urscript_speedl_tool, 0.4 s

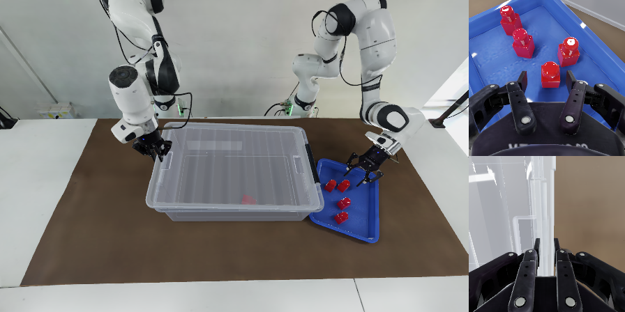R -262 670 487, 2 100 -1, -100 2 0, 20. L 522 799 484, -56 71 -43, -59 2 80, 59. Camera 864, 2 80 60, 100 -3 0

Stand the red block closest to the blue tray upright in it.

speedl(in_tool([0.000, -0.001, 0.001, 0.00, 0.00, 0.00]), a=5) # right
rq_move(255) # right
speedl(in_tool([0.055, 0.000, -0.059, -0.01, 0.00, 0.00]), a=5) # left
rq_move(88) # left
